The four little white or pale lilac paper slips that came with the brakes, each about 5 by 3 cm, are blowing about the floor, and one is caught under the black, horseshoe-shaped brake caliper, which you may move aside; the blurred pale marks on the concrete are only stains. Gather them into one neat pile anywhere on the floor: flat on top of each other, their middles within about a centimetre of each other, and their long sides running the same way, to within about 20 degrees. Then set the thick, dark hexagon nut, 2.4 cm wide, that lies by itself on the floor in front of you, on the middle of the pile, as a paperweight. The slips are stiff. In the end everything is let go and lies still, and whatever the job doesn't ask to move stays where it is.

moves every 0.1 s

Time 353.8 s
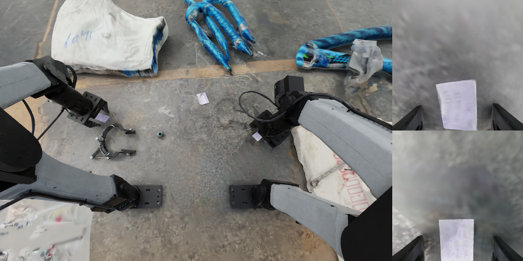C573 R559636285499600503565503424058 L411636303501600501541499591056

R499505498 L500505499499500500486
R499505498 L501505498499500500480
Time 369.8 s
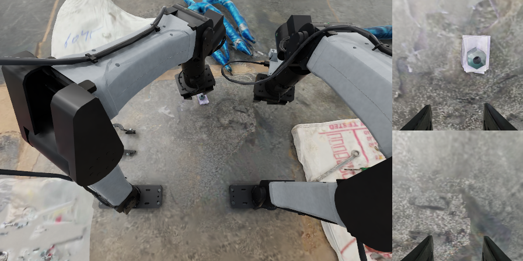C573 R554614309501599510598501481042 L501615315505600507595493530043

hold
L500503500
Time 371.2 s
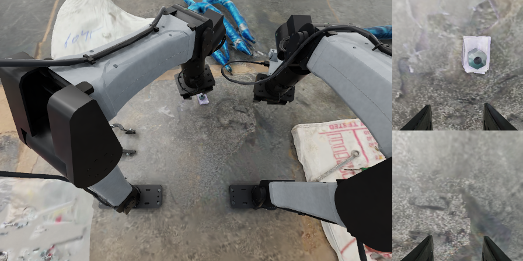C573 R554614309501599510598501481042 L500615315505600508595493530043

done
